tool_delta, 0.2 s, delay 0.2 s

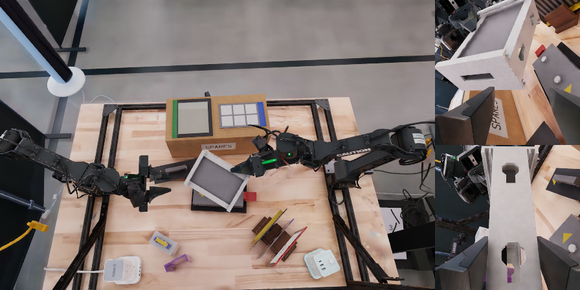R 51 817 286, -96 24 -17, 14 89 44, 38. L -166 846 249, 97 24 9, -14 79 -59, 45. Camera 1034, 0 91 41, 100 1 0

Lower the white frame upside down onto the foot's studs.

R489498503485489469462 L485513490490492468499
